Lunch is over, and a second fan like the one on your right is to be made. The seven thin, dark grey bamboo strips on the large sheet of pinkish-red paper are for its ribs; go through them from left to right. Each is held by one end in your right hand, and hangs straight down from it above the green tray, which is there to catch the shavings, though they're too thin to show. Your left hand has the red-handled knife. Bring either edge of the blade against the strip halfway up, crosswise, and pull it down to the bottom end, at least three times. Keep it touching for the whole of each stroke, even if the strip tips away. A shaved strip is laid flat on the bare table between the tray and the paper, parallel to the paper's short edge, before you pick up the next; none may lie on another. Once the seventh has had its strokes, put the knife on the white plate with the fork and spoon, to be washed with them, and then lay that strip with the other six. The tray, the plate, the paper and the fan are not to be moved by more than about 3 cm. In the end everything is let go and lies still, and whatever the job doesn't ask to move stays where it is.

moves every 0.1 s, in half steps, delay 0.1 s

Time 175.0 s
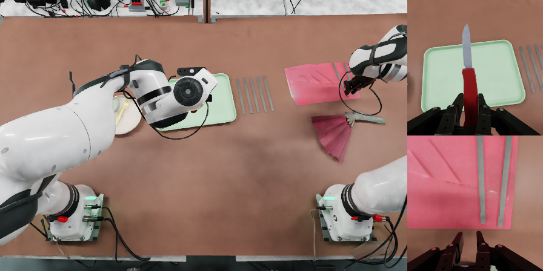C569 R664745394502600496598499519025e638597316 L488707364499589545600500502027e408595265

R520518511504500505500
R518518512504500505500
R518520512504500505500
R522520515506500504500
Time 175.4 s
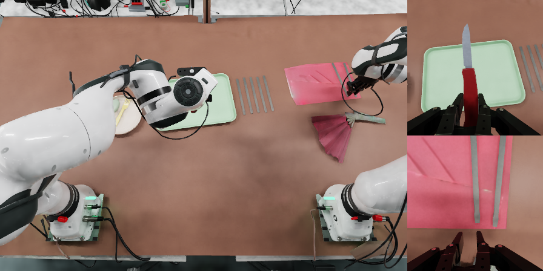C569 R666746394502600497598499520025e639597316 L488707364499589545600500502027e408595265

R523522514506500504500
R519520514504500505500
R514518511504500505500
R508516514
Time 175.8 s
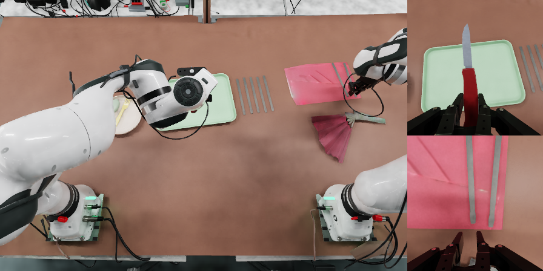C569 R669747394502600498598499520025e639598317 L488707364499589545600500502027e408595265

R505514515
R505516515
R504516514
R506514513
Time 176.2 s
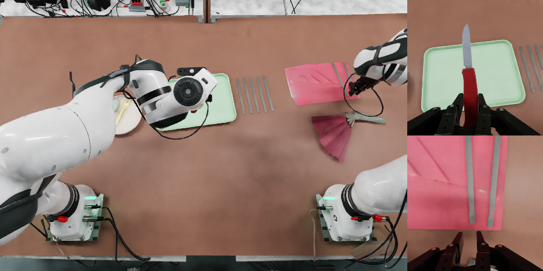C569 R669747395501600499598499520025e639598317 L488707364499589545600500502027e408595265

R506512508
R503506507
hold
R498496501
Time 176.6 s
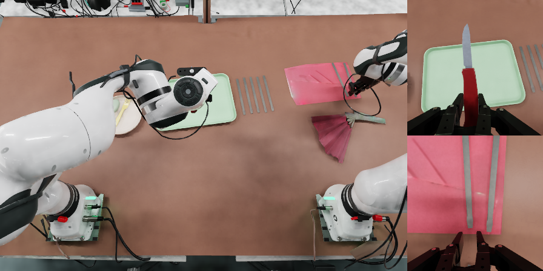C569 R670749396500600500598500520025e640599319 L488707364499589545600500502027e408595265

R497496499
R498496496
R498496496
R498496496
R498496496
R498496496
R498496496
R498496496
R498496496
R498496496
R498496496
R498496496
R498496496
R498496496
R498498494
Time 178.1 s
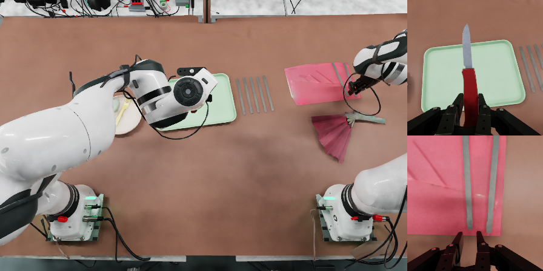C569 R670749397500600500598500520025e640600319 L488707364499589545600500502027e408595265

R498498494
R498500496
hold
hold
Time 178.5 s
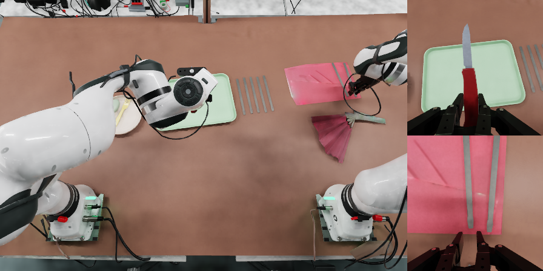C569 R669749396500600500598500520025e640599319 L488707364499589545600500502027e408595265

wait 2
R499508507
R497516514
R496526521499502498500
R495534528
R495540533
R498542536
R502542534
